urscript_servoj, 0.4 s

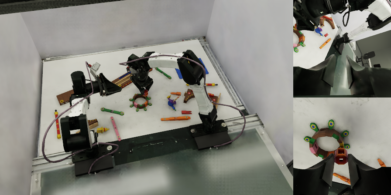R joints 45 117 92 -53 4 14, 294 -24 74, 21 9 -97, 49 -87 2, 29. L joints -3 57 28 16 76 -48, 195 126 244, 20 -98 -6, -46 -15 88, 24. Camera -595 162 1148, 61 -14 -78, -22 -98 0
servoj([0.7807, 2.0376, 1.6104, -0.9207, 0.0773, 0.2469]) # right
rq_move(167) # right
servoj([-0.0522, 0.9940, 0.4873, 0.2740, 1.3201, -0.8428]) # left
rq_move(184) # left

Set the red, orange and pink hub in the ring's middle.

servoj([0.8635, 2.0533, 1.5353, -0.7896, 0.0351, 0.1937]) # right
rq_move(255) # right
rq_move(185) # left
